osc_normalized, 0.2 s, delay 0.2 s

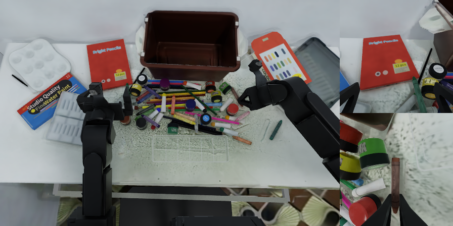R 435 -192 16, 17 45 -88, 40 -85 -35, 10. L 439 223 77, 93 0 -38, 0 -100 2, 99. Camera 138 47 731, 33 -1 -94, 0 -100 1

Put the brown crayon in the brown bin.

[0.004, 0.001, 0.000, 0.000, 0.000, 0.000, 0.99, 0.000, 0.000, 0.000, 0.000, 0.000, 0.000, -0.98]
